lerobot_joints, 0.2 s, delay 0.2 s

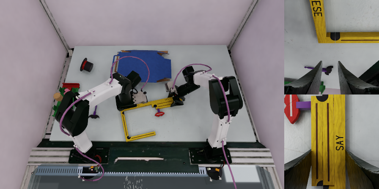R joints 12 114 70 -47 -52 -90, 310 -129 20, -18 76 -62, 98 21 -2, 55. L joints -38 99 73 -62 -1 41, 245 151 78, 3 -1 -100, -98 -19 -2, 27. Camera -163 11 941, 49 3 -87, 0 -100 -3
{"right_j1.pos": 11.8, "right_j2.pos": 114.1, "right_j3.pos": 69.6, "right_j4.pos": -46.6, "right_j5.pos": -51.8, "right_j6.pos": -90.4, "right_grip.pos": 66, "left_j1.pos": -38.1, "left_j2.pos": 99.3, "left_j3.pos": 72.7, "left_j4.pos": -61.5, "left_j5.pos": -0.8, "left_j6.pos": 41.4, "left_grip.pos": 32}

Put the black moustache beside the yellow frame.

{"right_j1.pos": 11.8, "right_j2.pos": 114.1, "right_j3.pos": 69.6, "right_j4.pos": -46.6, "right_j5.pos": -51.8, "right_j6.pos": -90.4, "right_grip.pos": 17, "left_j1.pos": -27.6, "left_j2.pos": 95.3, "left_j3.pos": 69.0, "left_j4.pos": -63.1, "left_j5.pos": 0.0, "left_j6.pos": 28.6, "left_grip.pos": 33}
